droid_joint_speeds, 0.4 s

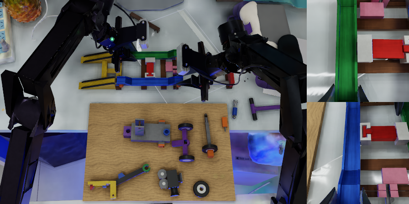R joints 11 118 78 -33 -50 -71, 389 -96 42, 2 77 -64, 100 -3 0, 22. L joints -22 146 133 -62 32 67, 477 26 27, -2 -58 -81, -100 3 0, 22. Camera -5 -2 855, 37 -2 -93, -4 -100 1

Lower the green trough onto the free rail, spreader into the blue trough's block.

[0.00, 0.02, 0.03, -0.04, -0.01, -0.03, 0.62, 0.00, -0.03, -0.06, 0.04, 0.00, 0.01, 0.62]
